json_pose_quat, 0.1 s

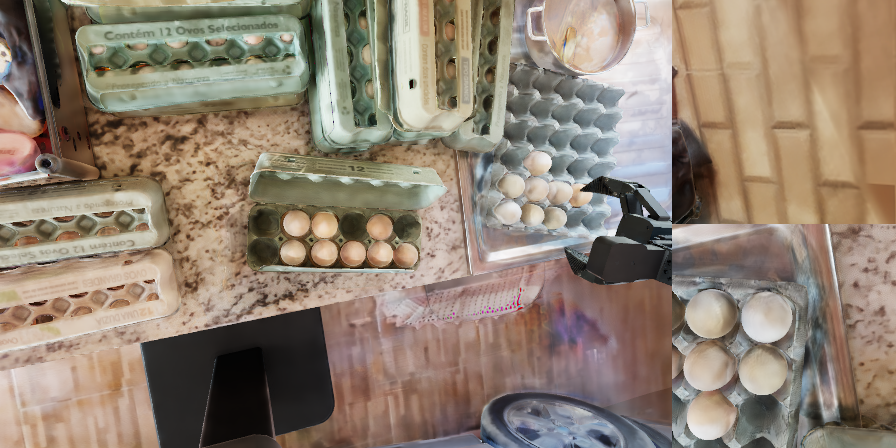R 215 -607 125, 25 -3 -97, 95 -18 25, 95. L 488 322 287, 92 -30 -25, -31 -95 -1, 95. Camera 307 -89 694, -7 -22 -97, -14 -96 23
{"right": {"position": [0.215, -0.607, 0.125], "rotation": [0.094, 0.763, 0.633, 0.087], "gripper": 0.095}, "left": {"position": [0.488, 0.322, 0.287], "rotation": [0.090, 0.782, -0.128, 0.604], "gripper": 0.095}}

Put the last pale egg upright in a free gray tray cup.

{"right": {"position": [0.215, -0.612, 0.138], "rotation": [0.095, 0.764, 0.632, 0.087]}}
